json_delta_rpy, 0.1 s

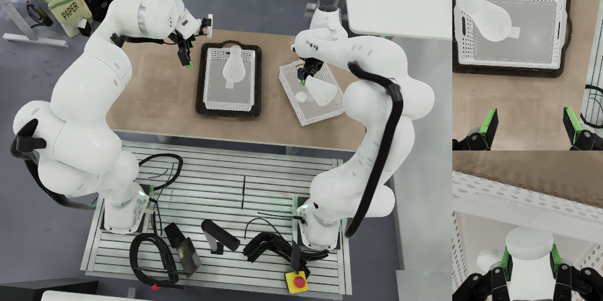R 567 -334 32, -19 -5 -98, 64 -76 -9, 46. L 461 163 263, 3 -20 -98, -99 -12 0, 82. Camera -240 -9 1137, 37 1 -93, 8 -100 2

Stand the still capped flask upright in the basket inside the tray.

{"right": {"position": {"x": 0.2, "y": 0.3, "z": 8.6}, "grip": 0.08}}
